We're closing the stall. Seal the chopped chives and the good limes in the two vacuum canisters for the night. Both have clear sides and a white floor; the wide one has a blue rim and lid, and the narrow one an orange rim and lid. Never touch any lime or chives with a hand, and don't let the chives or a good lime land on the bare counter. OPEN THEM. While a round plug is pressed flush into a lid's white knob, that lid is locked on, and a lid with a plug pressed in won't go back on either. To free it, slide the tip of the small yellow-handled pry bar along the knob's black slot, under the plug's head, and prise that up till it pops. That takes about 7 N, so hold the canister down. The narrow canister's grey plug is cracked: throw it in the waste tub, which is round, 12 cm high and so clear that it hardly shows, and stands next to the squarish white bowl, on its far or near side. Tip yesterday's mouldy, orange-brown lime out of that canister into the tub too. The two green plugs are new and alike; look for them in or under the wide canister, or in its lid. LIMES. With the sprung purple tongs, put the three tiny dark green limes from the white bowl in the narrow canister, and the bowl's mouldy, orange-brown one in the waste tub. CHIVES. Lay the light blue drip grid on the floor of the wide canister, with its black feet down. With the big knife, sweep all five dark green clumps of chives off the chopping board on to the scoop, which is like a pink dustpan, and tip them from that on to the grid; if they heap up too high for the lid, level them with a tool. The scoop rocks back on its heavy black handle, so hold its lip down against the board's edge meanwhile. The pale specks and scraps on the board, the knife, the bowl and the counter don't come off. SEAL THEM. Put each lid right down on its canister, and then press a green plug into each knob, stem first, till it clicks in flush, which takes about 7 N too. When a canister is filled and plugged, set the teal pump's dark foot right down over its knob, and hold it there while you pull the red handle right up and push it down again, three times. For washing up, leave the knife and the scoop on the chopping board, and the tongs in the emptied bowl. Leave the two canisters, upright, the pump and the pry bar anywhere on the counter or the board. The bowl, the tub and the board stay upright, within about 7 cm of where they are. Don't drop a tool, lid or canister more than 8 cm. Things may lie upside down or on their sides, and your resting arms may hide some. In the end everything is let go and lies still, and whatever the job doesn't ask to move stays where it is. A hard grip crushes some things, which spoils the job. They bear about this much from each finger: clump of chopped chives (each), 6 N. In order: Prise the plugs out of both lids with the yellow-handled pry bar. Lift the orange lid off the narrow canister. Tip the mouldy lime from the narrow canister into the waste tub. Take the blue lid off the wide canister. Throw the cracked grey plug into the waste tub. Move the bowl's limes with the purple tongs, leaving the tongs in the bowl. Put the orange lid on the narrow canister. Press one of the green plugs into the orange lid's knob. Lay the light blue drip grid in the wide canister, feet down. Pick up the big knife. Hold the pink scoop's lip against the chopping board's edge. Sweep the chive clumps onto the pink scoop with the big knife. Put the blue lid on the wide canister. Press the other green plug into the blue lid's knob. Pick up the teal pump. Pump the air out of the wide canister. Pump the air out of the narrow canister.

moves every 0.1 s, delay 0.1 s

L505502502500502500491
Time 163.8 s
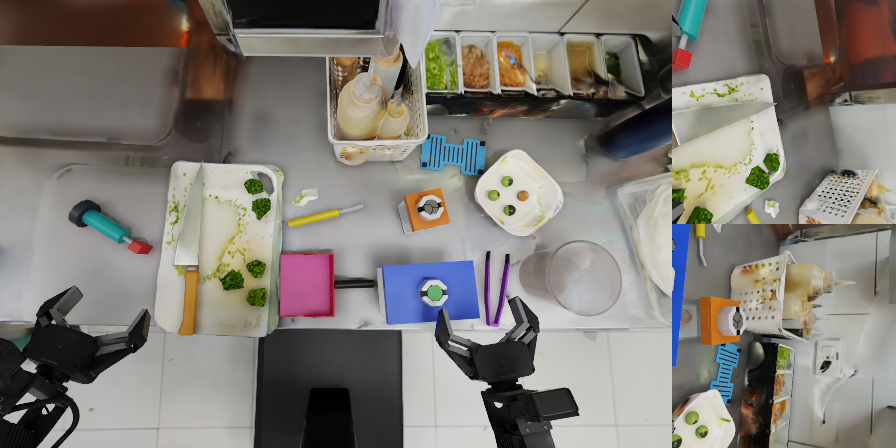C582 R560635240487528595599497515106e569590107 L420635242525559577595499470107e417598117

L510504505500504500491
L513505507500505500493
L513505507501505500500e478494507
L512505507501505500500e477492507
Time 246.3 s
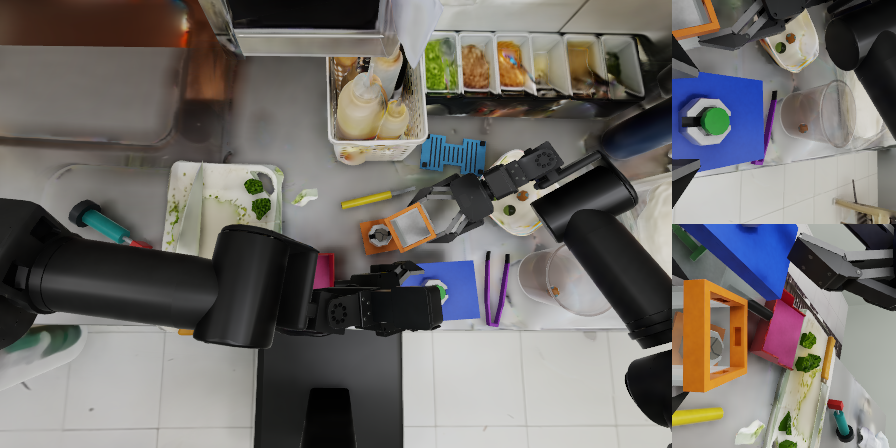C582 R543655269421548463458501591064e606600214 L540639239576564505506500400061e416583242

hold
hold
hold
hold
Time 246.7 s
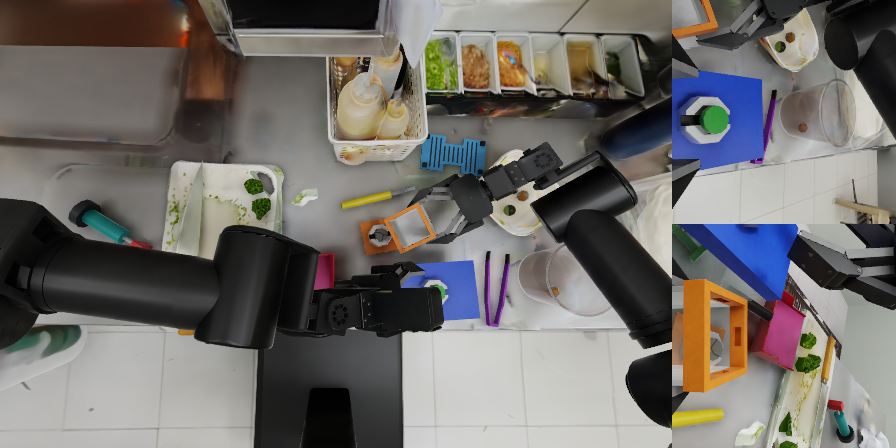C582 R543656268421548463458501591064e606600214 L540639238576564505506500400061e416583242

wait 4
R500504501 L504503500
R500508501500499500490 L509507500
R499509500 L510509501500501500500
R499509500 L510509501
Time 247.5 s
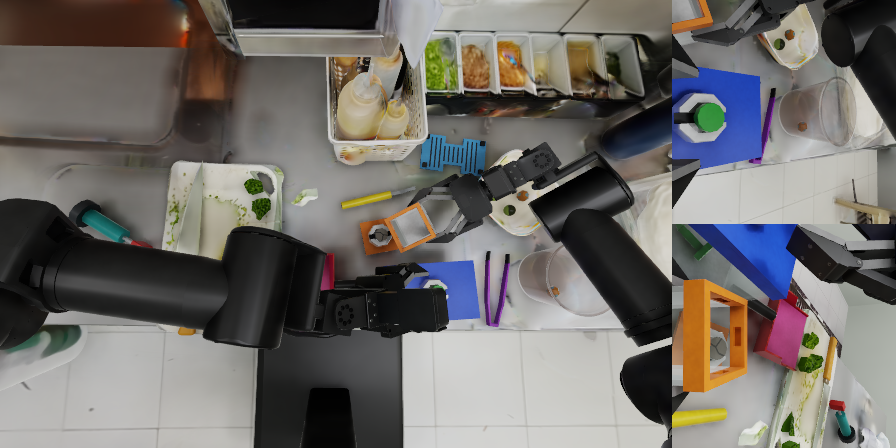C582 R544657269421548463457500590064e604600215 L542640238577564504506500400061e418584242

R500509499 L509509501
R499509499 L509509500
R499507498 L505506500
R501505499499499499505 L504505500
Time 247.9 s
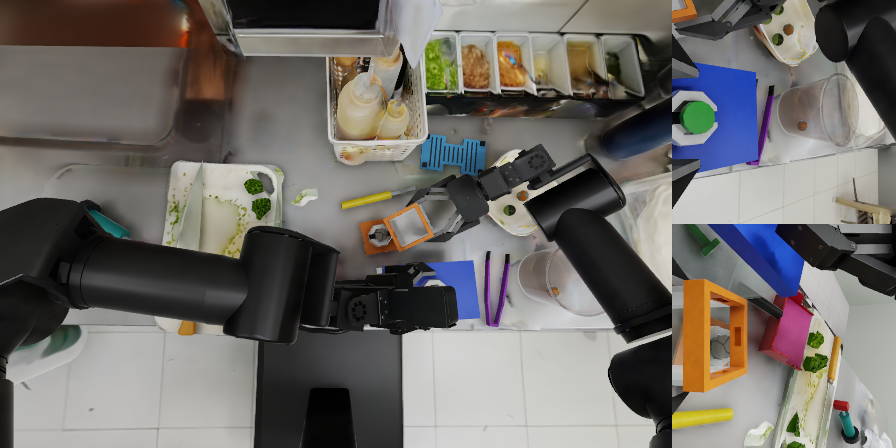C582 R544660269421548463457500590064e602602216 L546643238577564504505500400061e422586243

R503504500 L505506501
R503503501 L506507501
R504504501 L506506501
R504504501e499496505 L504505500
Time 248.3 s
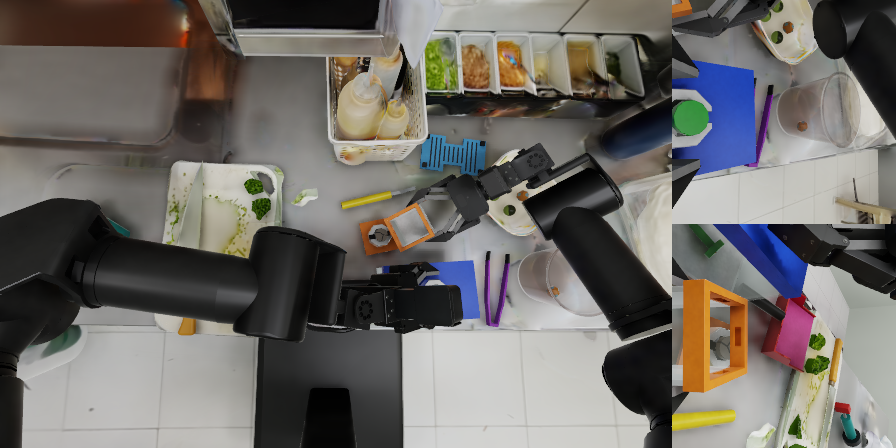C582 R544661270421548462456501590064e601602217 L548645238577564504505500400061e424587243

R505504501e499496505 L502503500500500500469
R506505501 L500502500500500501469
R505506500 L500501500500500500479
R504506500 L500501500500500500487
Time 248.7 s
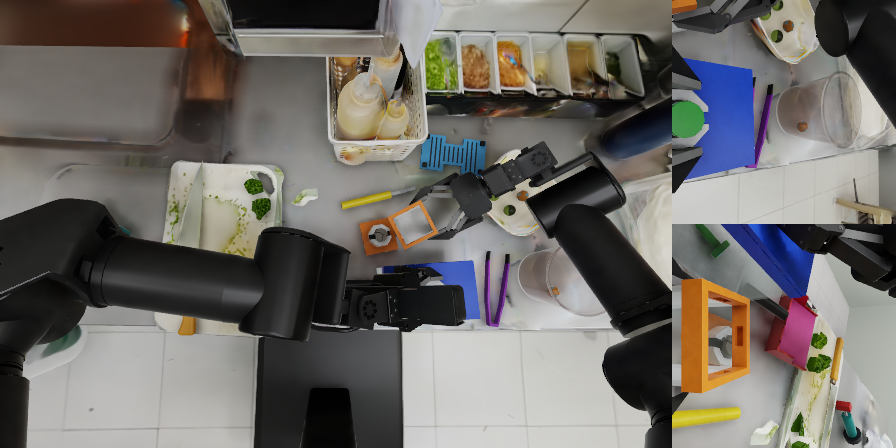C582 R546661271421548462457500590064e600601219 L549646238576564504505500400044e425588243

R504506499 L499501500500500500487
R504506499 L499501500500500500487
R504506500
R505506500
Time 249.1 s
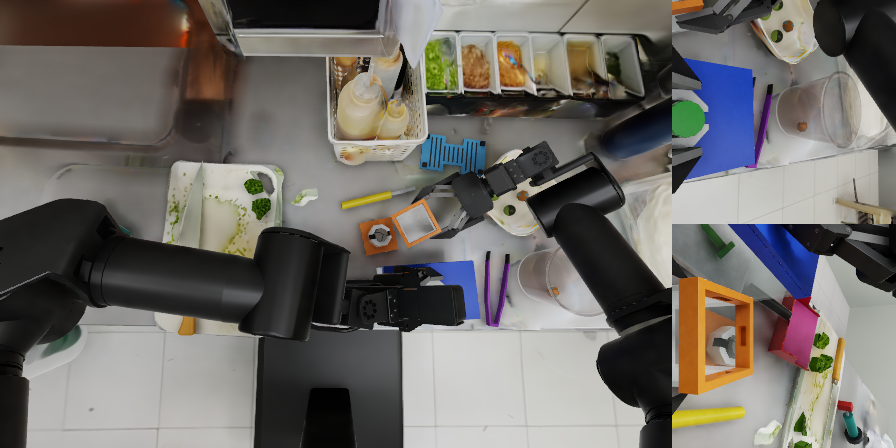C582 R547662271421548462457500590064e599602220 L549646238577564504505500400044e425588243

R505506500
R503505499
R503505499
R504506500500500500500e495498506
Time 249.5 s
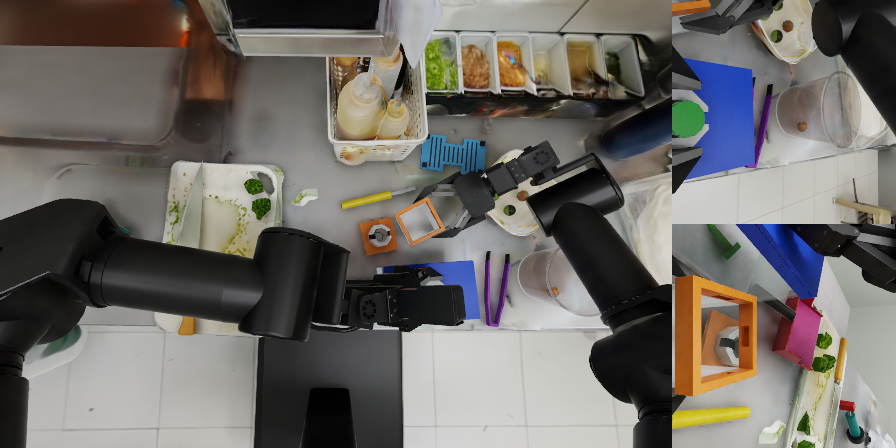C582 R548663272421548462457500590064e597602221 L549646238577564504505500400044e425588243

R504506500e493498507
R504507500
R502505499500499499521
R501504498499500499520
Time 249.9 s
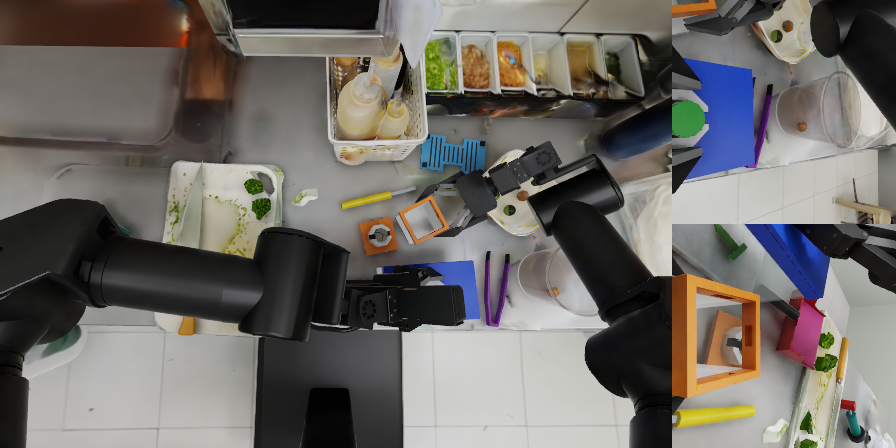C582 R550665272421548462457500590066e595602222 L549646238577564504505500400044e425588243

R499502498499500499515
R500502498
R501502498
R501502498
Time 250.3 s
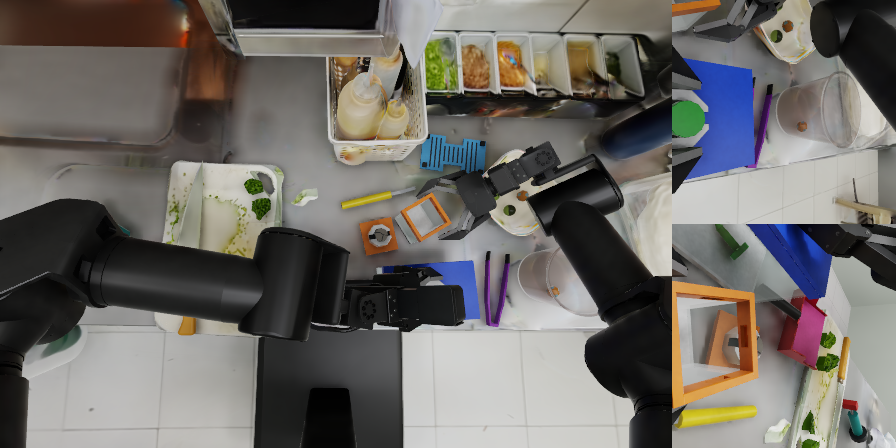C582 R550665272421548462457500590083e595602223 L549646238577564504505500400044e425588243

hold
hold
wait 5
R499499502500500500511 L500494500
R497499504500500500511 L500488500
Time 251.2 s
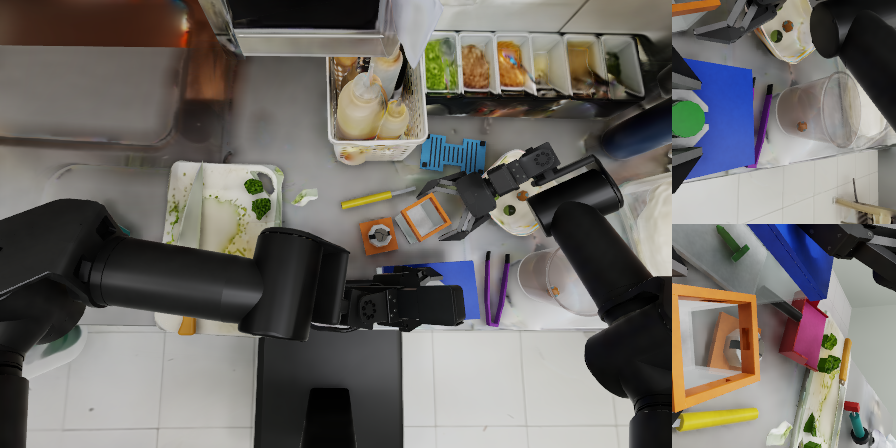C582 R550665272421549462457501590085e595602222 L549646238576564504505500400044e425588243

R497498505500500500507 L501485501
R499492504 L504483502
R501486503 L505483502
R502483503 L505483502
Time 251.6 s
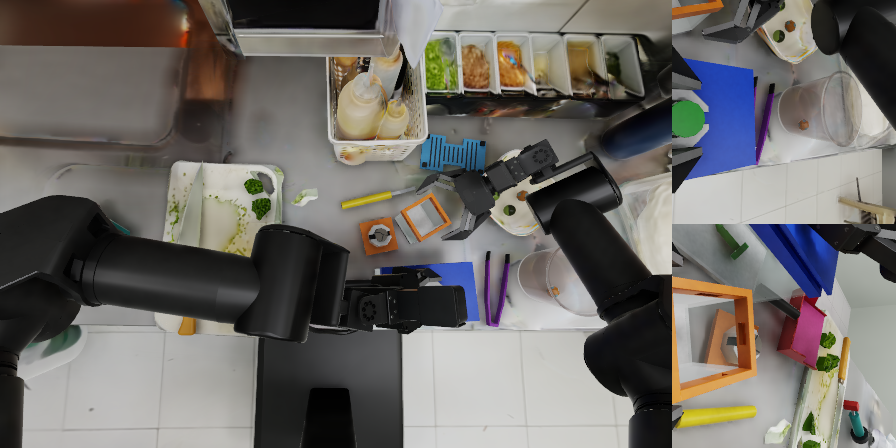C582 R549664273421549462457501590094e595601223 L548643238575566503505499400044e425586243

R502483502 L505483503
R501483502 L505483503
R501488502 L504486503
R501489502 L499486503
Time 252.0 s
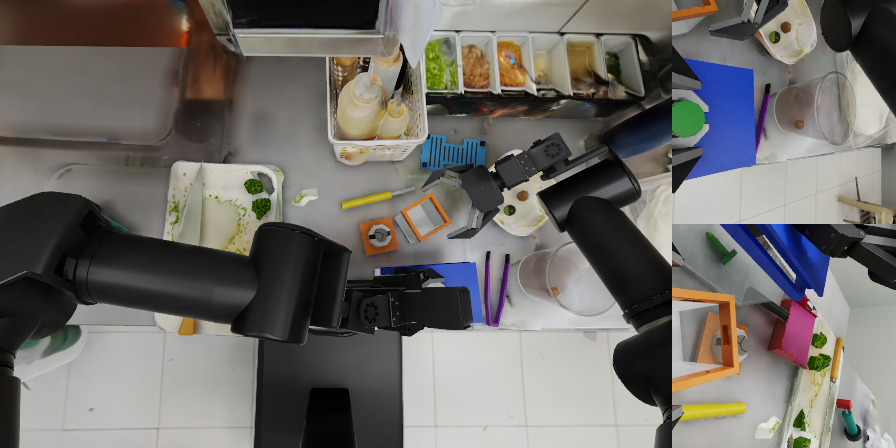C582 R550658273422549462457501590094e601598221 L548640238575566503505499400044e424585244

R501488502e507489502 L494486503
R502486503e508487502 L491484504
R503486502 L491484503
R501485502 L491484503501499499490
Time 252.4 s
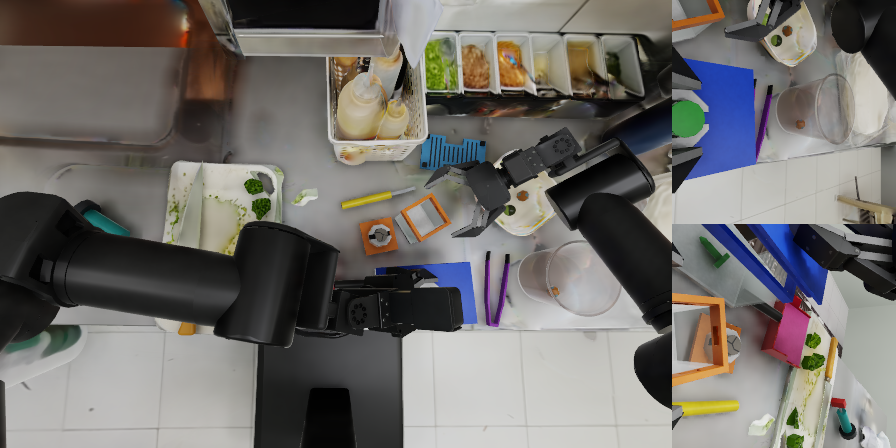C582 R551654273421549462457501590094e604594221 L544638238575566503505499400044e421583243

R501485502 L491485503
R501490502 L496487504
R499494502 L495489503
R498495502501500499500 L492490502
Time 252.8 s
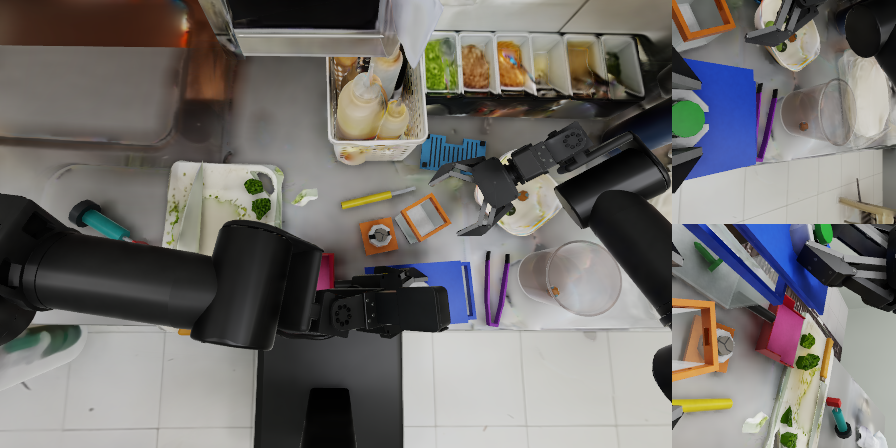C582 R551650273422549462457501590094e607592220 L539636238575566504506499400044e416581242

R498494501 L490490503502499498490
R498494501502501498500 L490490503502499498490
R498495501 L490491502
R498494501501500498500 L489491503
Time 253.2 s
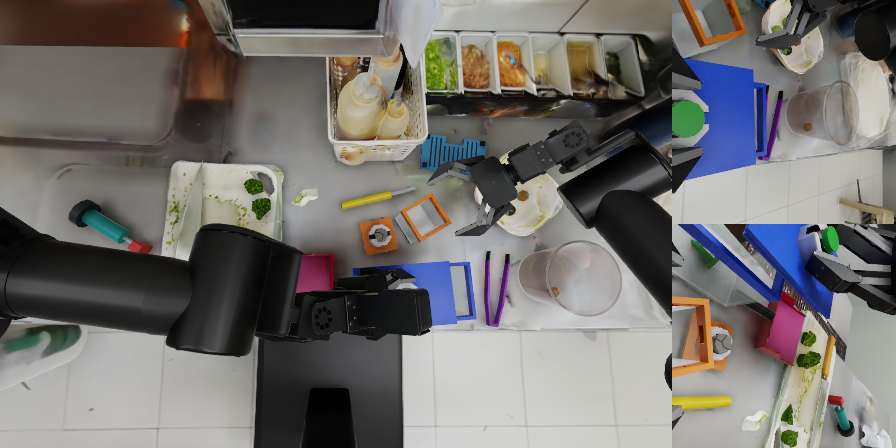C582 R550648273422551463458501591094e609590219 L534635238575566505507499400044e411580240

R498494501 L489491502501499498490
R498494501501500499500 L491491503
R497497500502501497486 L491491502
R495498499502501496486 L490491503
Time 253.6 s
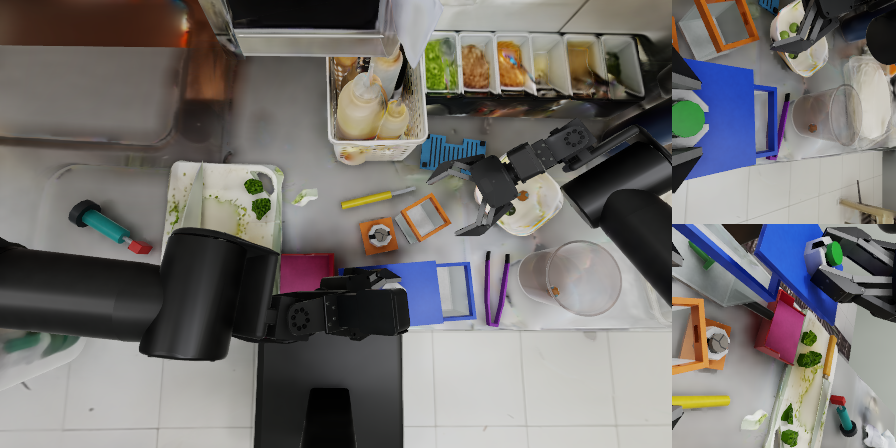C582 R549647273424553464458502591092e611588218 L528634238575566505507499400044e405578238

R495497498502501496490 L489491503
R495498499502501496500 L489491503
R495497499502501496500 L489491502501499498490
R494497499502501496500 L489491502
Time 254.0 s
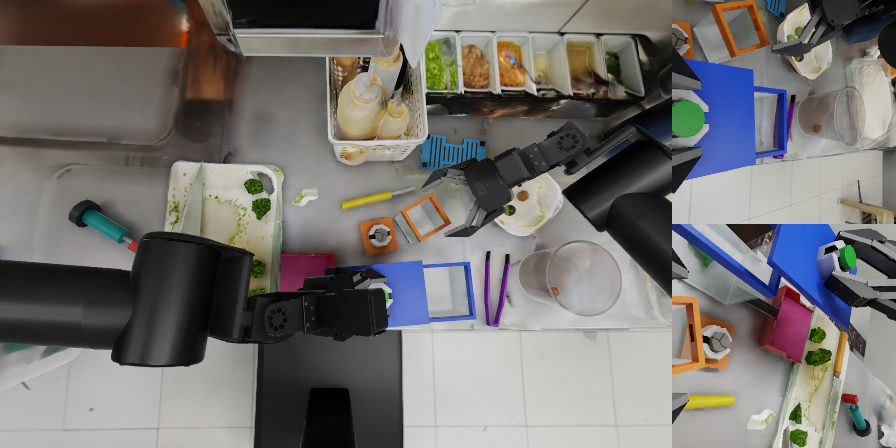C582 R547647272427559466460502592081e613585217 L522634238575566505508499400044e399577234

R495497498502501496500 L489491503
R495498499502500497500 L491491503
R496498499502500497492 L491491503
R495498499502501496492 L490491502501499498490
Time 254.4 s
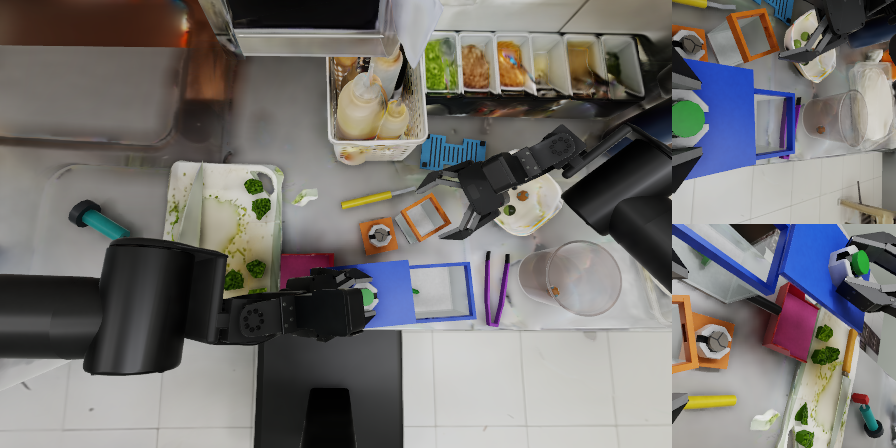C582 R545647271430564469461503592079e615583216 L517633238575566505508499400044e394575230

R495498499502501496494 L489492503
R495498499502501497500 L489492503
R496498499502501497500 L489491503
R496498499502501497500 L489491503
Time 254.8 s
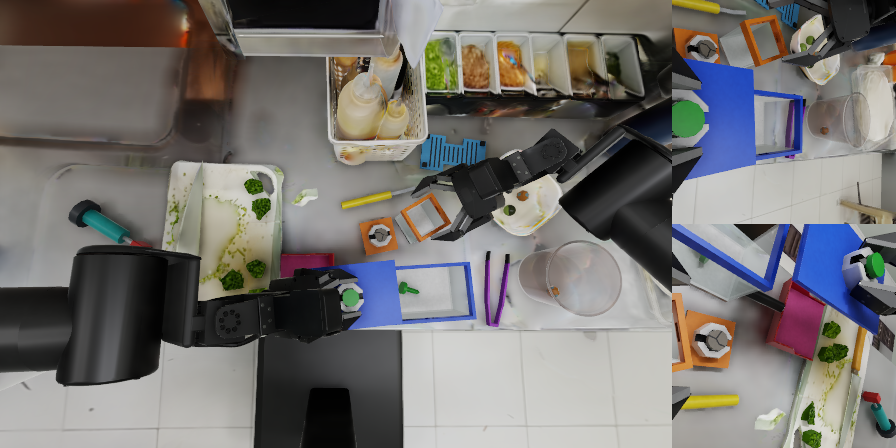C582 R543647270433568471463503593073e617581215 L511632238575566506509498400044e388573225

R495498500502501497500 L489492503502499499490
R496498500501500497500 L491492503
R495498499501500497493 L491492502
R495498499502501496493 L490492503
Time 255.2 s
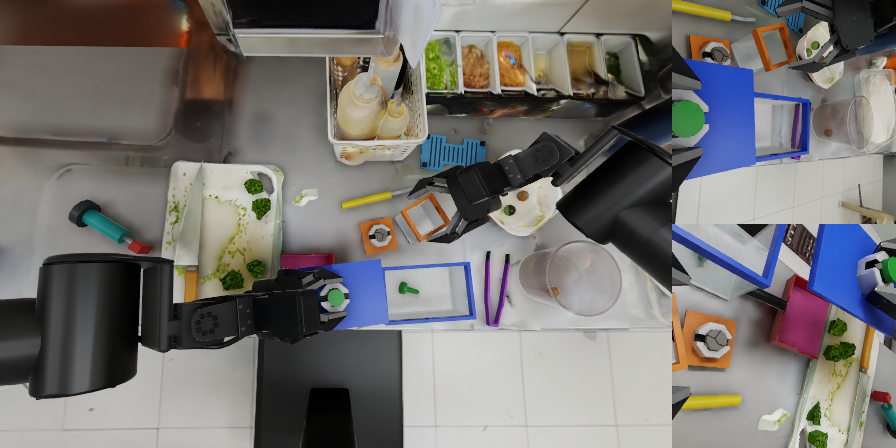C582 R542647270436572473464503593072e617580215 L505632238575566507510499401044e384572220

R495498499502501496495 L489492503
R495498499502501496500 L488491503
R494498499502501496500 L488492503502499498490
R494498499502500497500 L489492503
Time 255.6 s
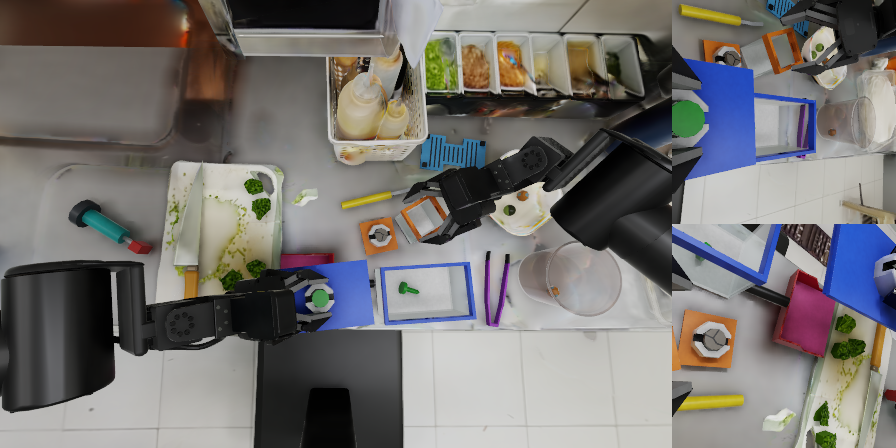C582 R540647269440576476466504594066e618578215 L500631238575566507510499401044e380570214

R495498499502500497500 L489493502
R495498499502501496500 L489492502
R494498499502501496494 L488492503
R494498499502501496494 L488492503501499499490
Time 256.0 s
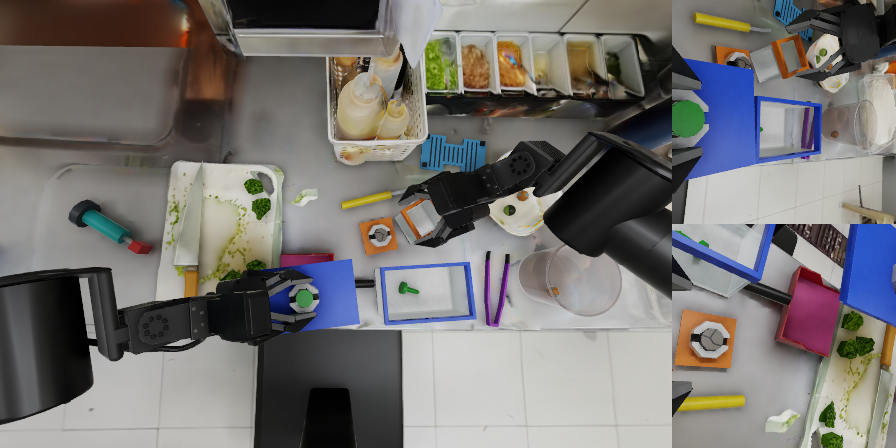C582 R538647268444580478468504595065e618577215 L494630238575565508511499401044e376568208

R494499499502501496500 L488493503
R493498498502501496500 L489493503
R493498498502501496500 L489493503
R493498499502500496500 L489492503
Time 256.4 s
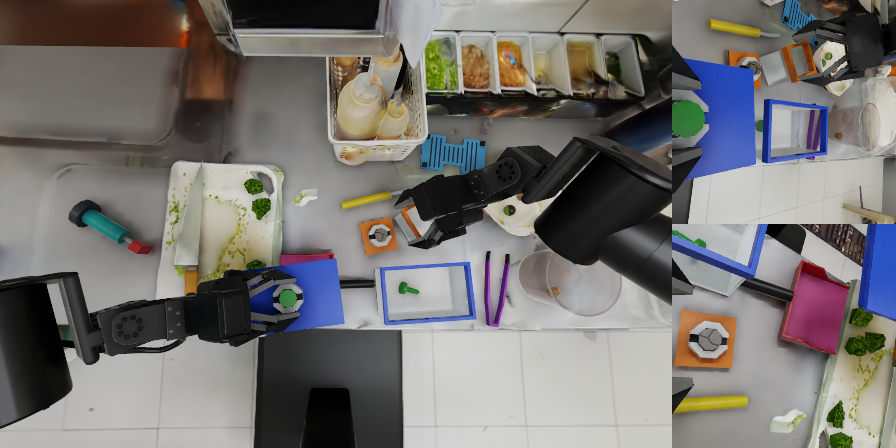C582 R536648267449584481470504595061e617577216 L488630238575566508512498401044e373566201

R493498499502500496500 L488492503
R493498499502501496500 L489493504502499499490
R494499499502501496494 L489494503
R495500499502500496494 L489493502
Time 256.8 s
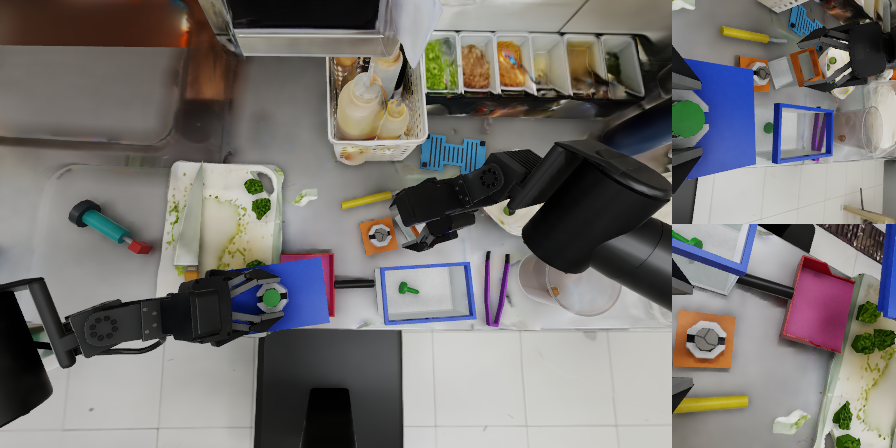C582 R534648267455588484472504596060e616576218 L482629239575566509513498401044e370565194

R495500499502500497500 L488494503
R495500500502501497500 L488494503
R496501500502501496500 L487495503502499499490
R495500499502500496500 L487495503
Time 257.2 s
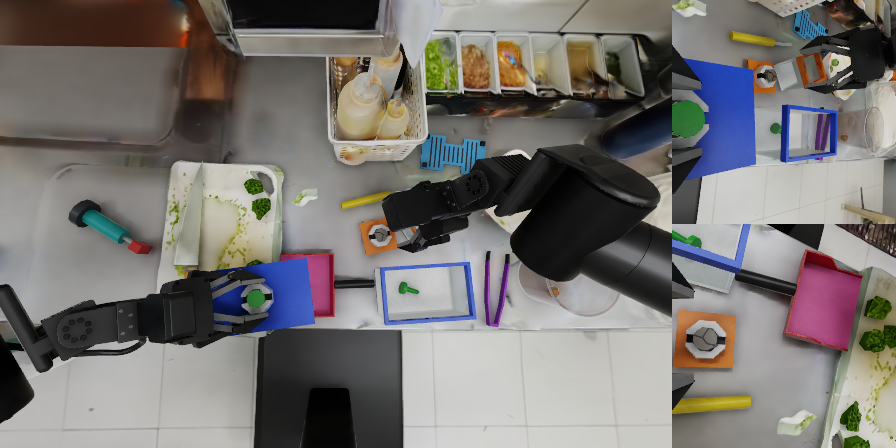C582 R532649266459590486474503596056e615576219 L476628239575566509513499401044e369563187

R495500499502500496500 L488495503
R496500500502501497500 L491495503
R496500500502501498495 L491496503
R497501500502500497495 L489496503
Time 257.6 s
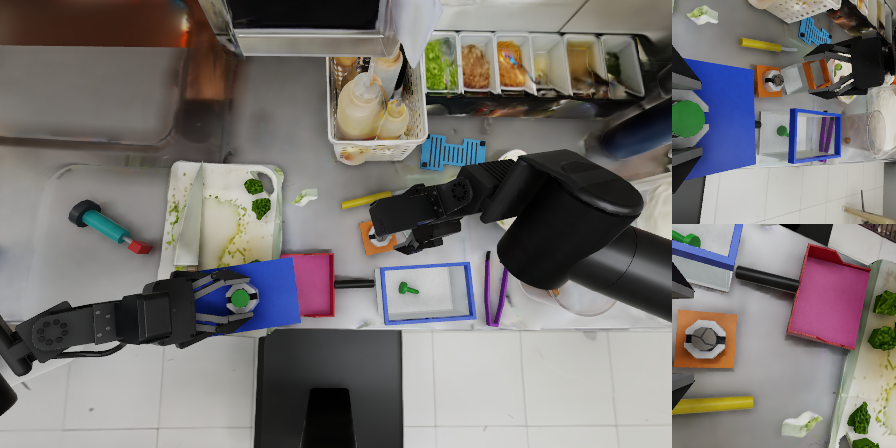C582 R531649266464593489476502597055e614576221 L471628239575565510514499401044e368562181

R497502500501500497500 L487496503501499499490
R497502500501501497500 L487496503
R498503501502501496500 L487496503
R497502500502500496500 L487496503
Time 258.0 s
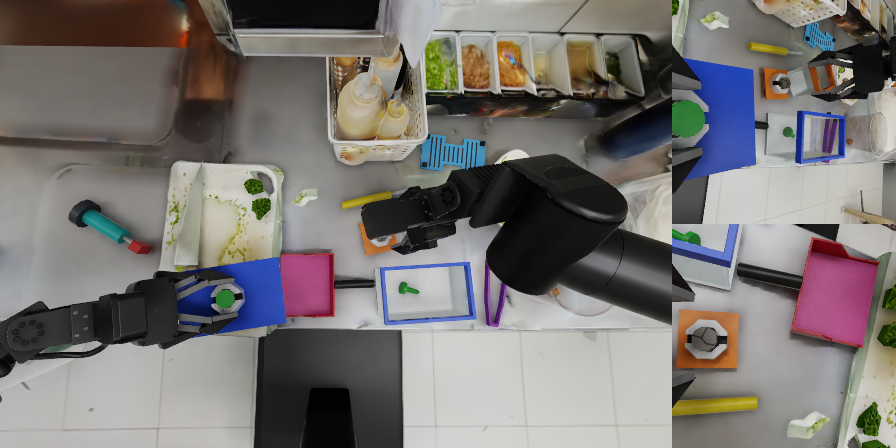C582 R531651265469595491477502597052e612576223 L465628239575565510514499401044e368560176

R497502500502500497500 L487496503
R498500501 L492497503
R499502501501500498495 L492498503502499499490
R499504501501501496495 L490498502
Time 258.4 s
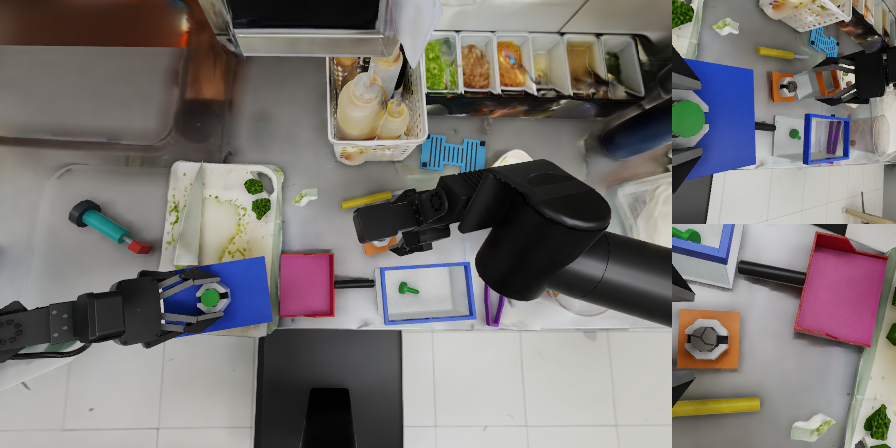C582 R530652265473596493478501597051e610577225 L460628239575565511515499401044e368559172

R498504500502501496500 L487499502
R498504501502501497500 L487498502
R498504501502501496500 L487498503
R498505501502501496500 L487499503501499500490
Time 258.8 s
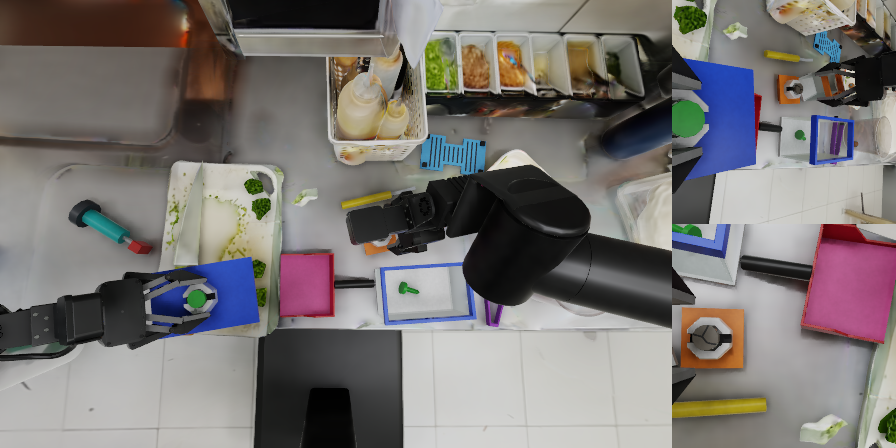C582 R530654265478598495480501598047e608577227 L455629239575565511515499401044e368558168

R498504500501500496500 L487499503
R499503500 L492497503
L492498503
R500499502 L490500502
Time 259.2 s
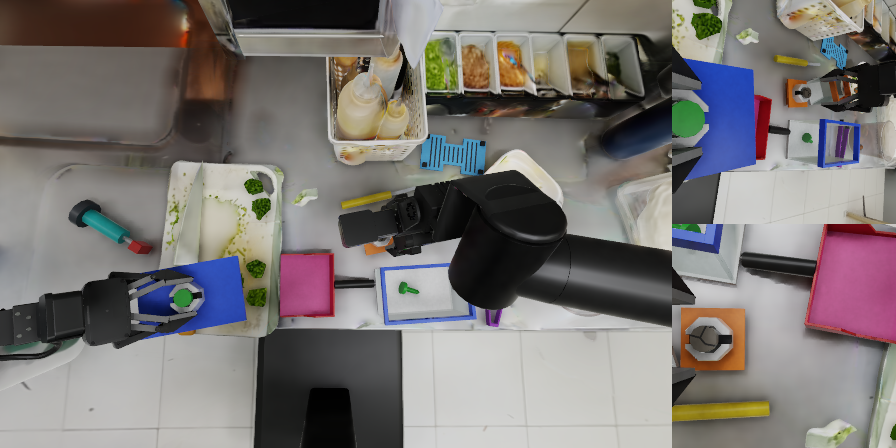C582 R530656265483598496480501598047e606578229 L450630239575565512517499401044e369557165

R500499502 L487502503
R500499502 L488501503
L488501503502499500490
L488501502
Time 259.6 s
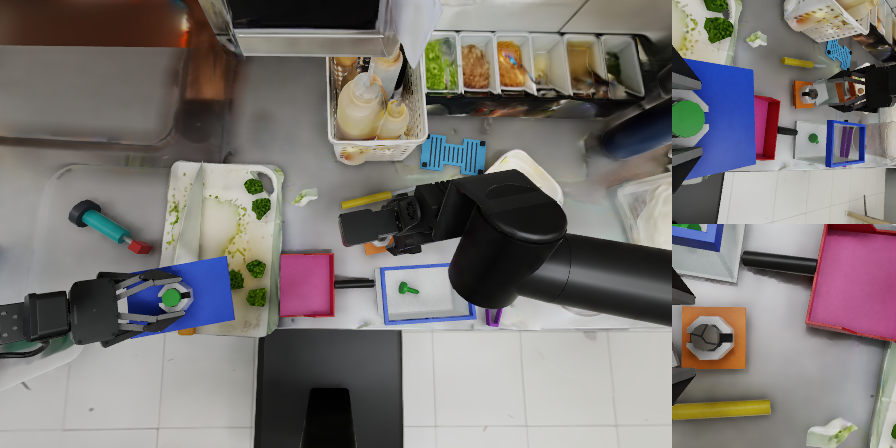C582 R530656265483598496481501598047e606578229 L444632239575565512517499401044e369557163

L487501502
L490500503
L490501503
L489502503
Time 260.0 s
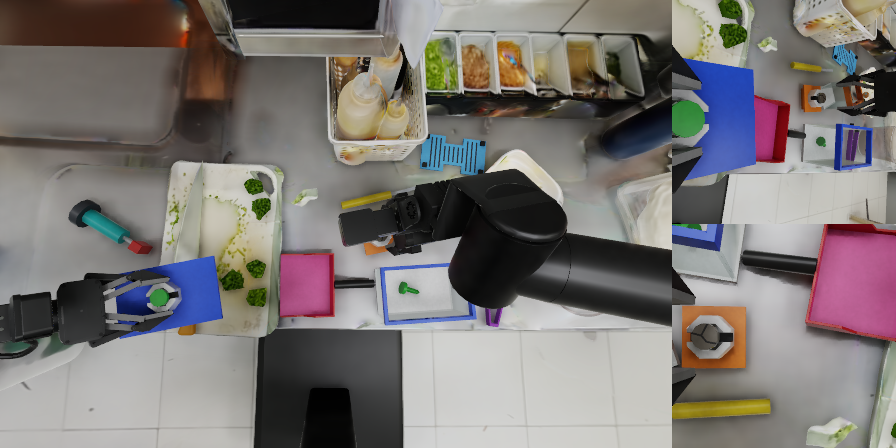C582 R530656265483598496481500598047e606578229 L439633239575565513518499402044e369557162

L488503503
L489503503501500499490
L489502503
L488503503
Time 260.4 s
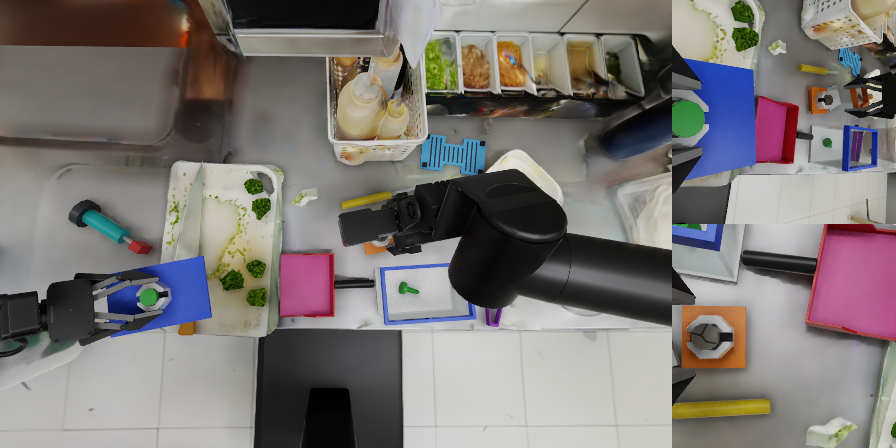C582 R530656265483598496480500598047e606578229 L434636239575565513518499402044e369557162

L489503503502500500490
L489503503
L489503503
L488503503
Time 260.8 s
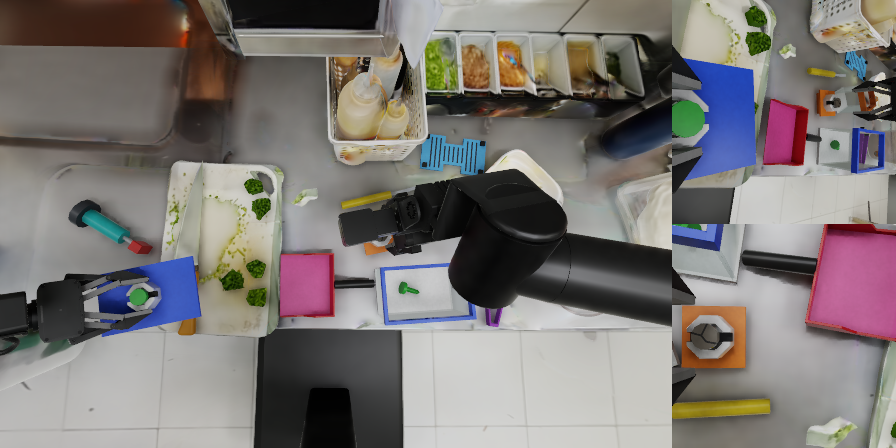C582 R530656265483598496480500598047e606578229 L428639239575565514519499402044e369557162

L489503503501500499490
L489503504
L490504503
L490503504
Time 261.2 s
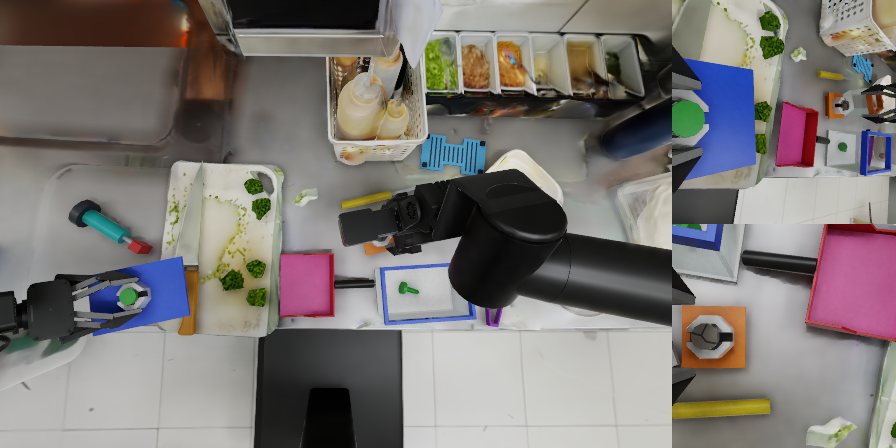C582 R530656265483598496480500598047e606578229 L423641239575565514520499402044e369557162

L490503503501500500490
L491502504
L491502504
L490503504
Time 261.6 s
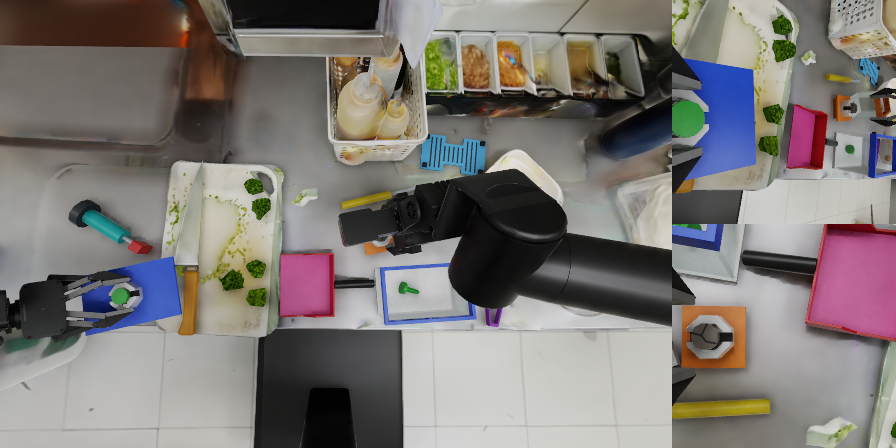C582 R530656265483598496480500598047e606578229 L418644239574565515521498402044e369558164

L489504503
L490503504502500499490
L490503504
L489503504
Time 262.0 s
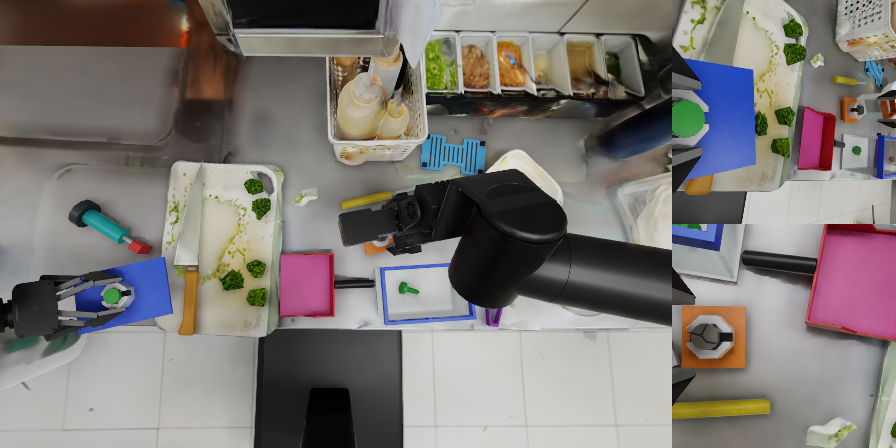C582 R530656265483598496480500598047e606578229 L413647239574565515521499402044e369559165

L489503504
L491502505501500500490
L492503504
L491503504
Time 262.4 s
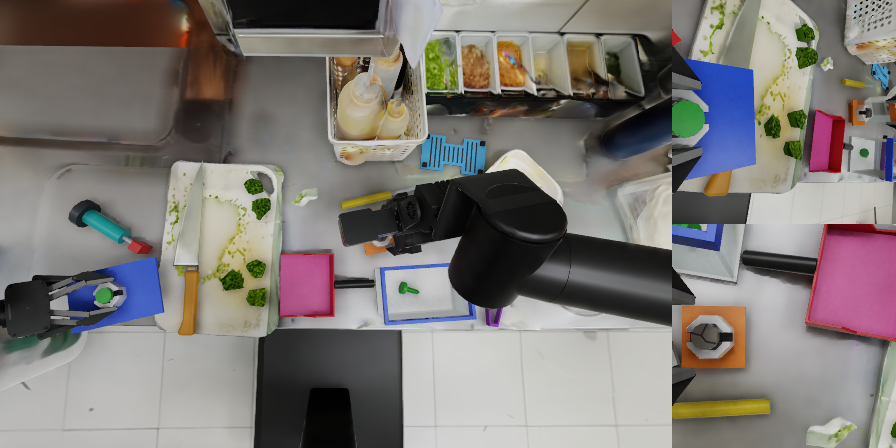C582 R530656265483598496480500598047e606578229 L408649239574565516522499402044e368560167

L489503504502500499490
L489503505
L489504504
L490504504
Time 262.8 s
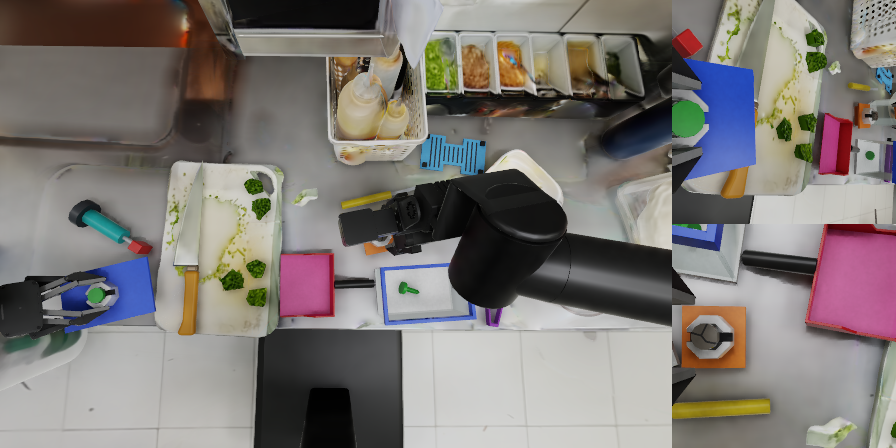C582 R530656265483598496480500598047e606578229 L403652239574565516522499403044e368561170

L490504505501500500490
L492502505
L492502505
L490503505
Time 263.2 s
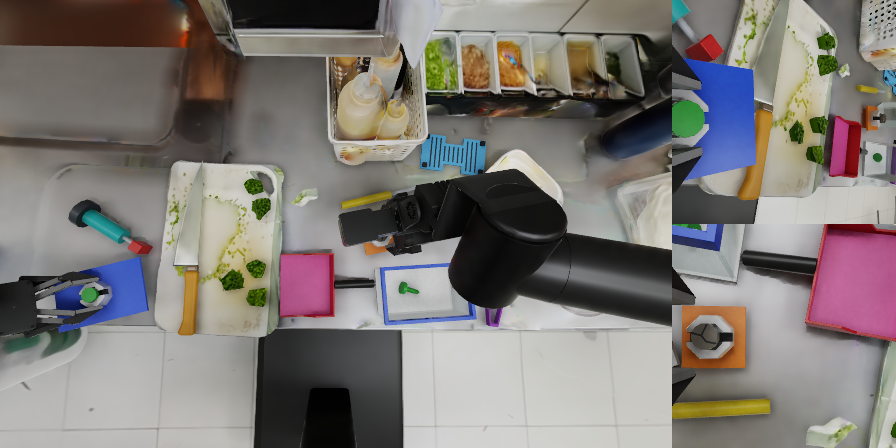C582 R530656265483598496480500598047e606578229 L398655239574565517523499403044e368563173

L489504504502500499490
L489504504
L489504504
L490504505
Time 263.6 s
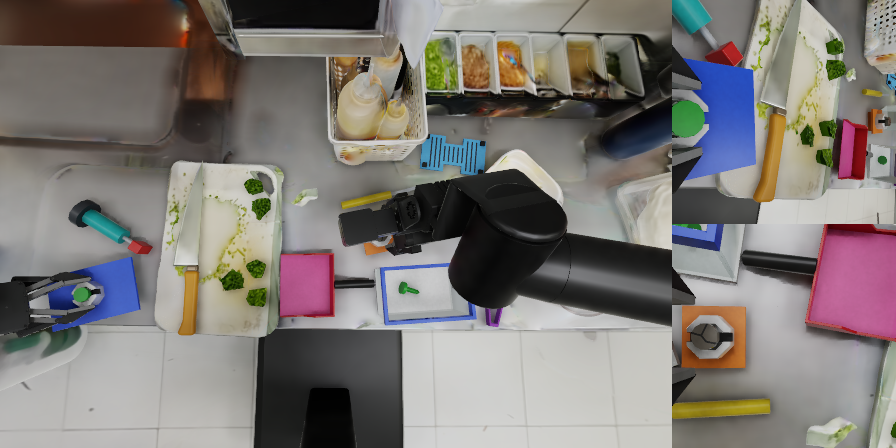C582 R530656265483598496480500598047e606578229 L392657239574565518524499403044e368565177

L490504505501500500490
L492504504
L493504504
L493505504
